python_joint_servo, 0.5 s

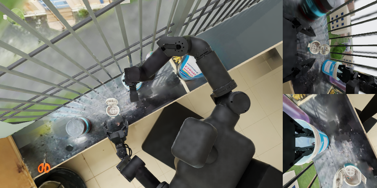R joints 82 -153 -49 -98 -13 27 48, 444 -141 54, 7 -8 -99, 76 65 0, 34. L joints 18 17 -6 -119 -2 29 -31, 417 112 75, 66 -56 -50, -64 -77 0, 95. Camera 286 9 1407, 5 -8 -100, -85 -53 0
right.servo_j([1.437, -2.670, -0.859, -1.706, -0.224, 0.465, 0.843])
right.gripper.move(0.034)
left.servo_j([0.317, 0.292, -0.100, -2.077, -0.033, 0.498, -0.542])
left.gripper.move(0.095)

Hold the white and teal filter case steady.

right.servo_j([1.374, -2.631, -0.886, -1.776, -0.272, 0.517, 0.880])
left.servo_j([0.273, 0.279, -0.131, -1.982, -0.043, 0.447, -0.526])
left.gripper.move(0.094)
